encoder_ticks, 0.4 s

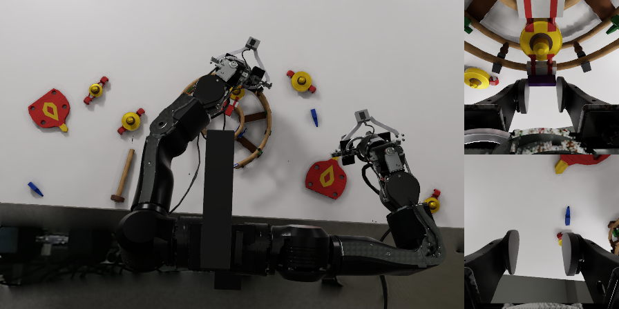R joints 7 67 -23 101 67 2 -53, 286 -307 148, 45 11 -89, -26 97 -1, 51. L joints -60 4 69 37 -56 12 55, 458 -19 85, 34 -13 -93, 37 93 1, 37. Camera 10 -17 1560, 15 1 -99, 7 -100 0
2123,2811,1790,3192,2806,2076,1447,51,1369,2092,2838,2465,1408,2185,2669,37

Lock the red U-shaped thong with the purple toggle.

2123,2811,1790,3192,2806,2076,1447,52,1368,2093,2838,2461,1402,2180,2672,53
